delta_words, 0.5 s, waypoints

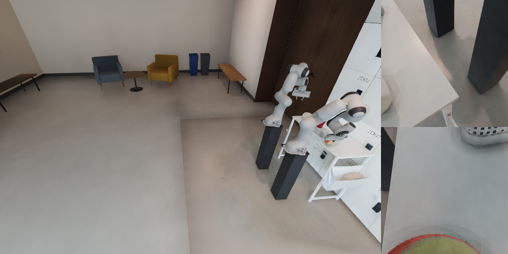R 1476 1162 1471, -12 93 34, 99 10 9, 77. L 1436 992 2135, -16 90 -40, -89 4 46, 40. Camera 1206, 0 56 83, 100 0 0

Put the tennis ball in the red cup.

R right 6 down 7 tipnear 1 open 1 L right 0 tipaway 0 open 1
